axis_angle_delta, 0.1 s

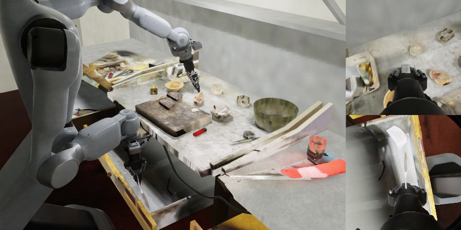R 263 -92 -210, 6 -7 -100, -98 17 -7, 8. L 739 176 12, 34 -9 -94, -28 -96 -1, 39. Camera -150 -1053 683, 45 75 -48, 86 -52 0

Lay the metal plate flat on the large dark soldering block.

right position: -0.1 0.0 0.3; rotation: 0.49 -0.37 0.79 1.7; gripper: 0.0
left position: -0.3 0.0 0.3; rotation: -0.38 0.92 0.01 0.6; gripper: 2.2
